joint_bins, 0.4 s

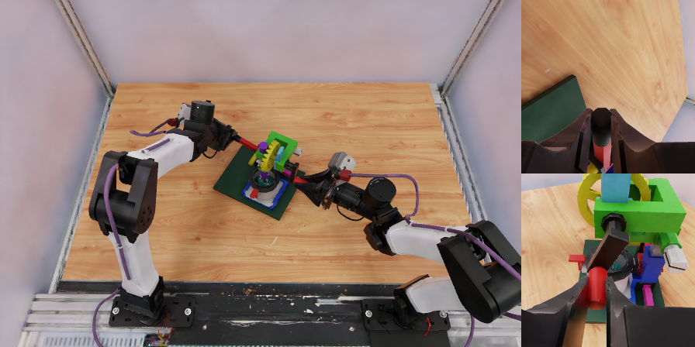R joints 27 78 19 61 -35 -1, 275 -56 176, 47 88 3, 88 -47 4, 16. L joints -16 109 71 -4 -1 -73, 479 133 98, 71 -19 -68, 55 -46 70, 18. Camera -172 22 954, 52 2 -86, 1 -100 -2

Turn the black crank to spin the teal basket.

132 121 129 116 134 128 6 128 128 128 128 128 128 12
